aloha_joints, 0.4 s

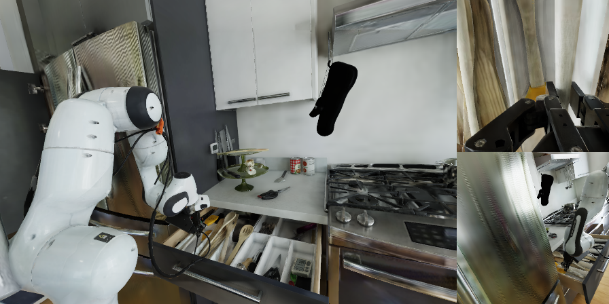R joints 12 18 6 -143 28 179 -6, 511 135 -99, 25 12 -96, 8 99 15, 16. Camera -130 -414 431, 87 46 -17, 45 -89 -9
[0.218, 0.321, 0.102, -2.497, 0.496, 3.124, -0.110, 0.18]

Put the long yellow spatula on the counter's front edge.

[0.405, -0.015, -0.146, -2.593, 0.194, 2.772, 0.327, 0.00]
